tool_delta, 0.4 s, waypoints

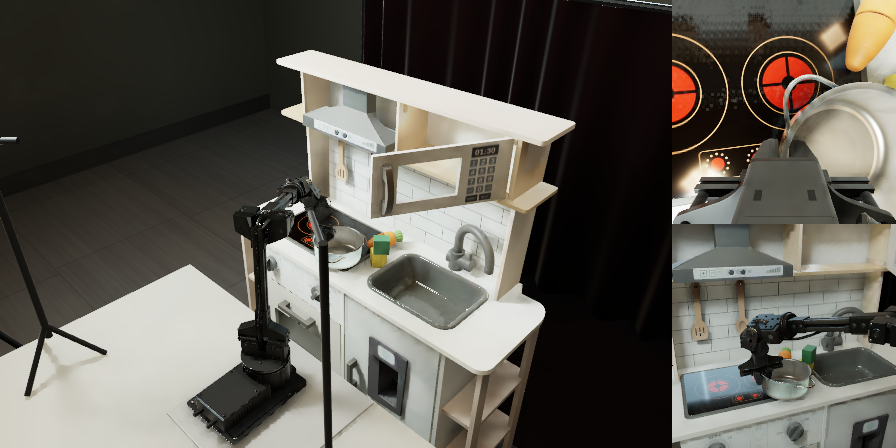R -32 768 1179, 34 93 12, 62 -12 -78, 8. Camera 870, -1 53 85, 100 1 0

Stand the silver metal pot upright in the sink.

R505501472502502501492
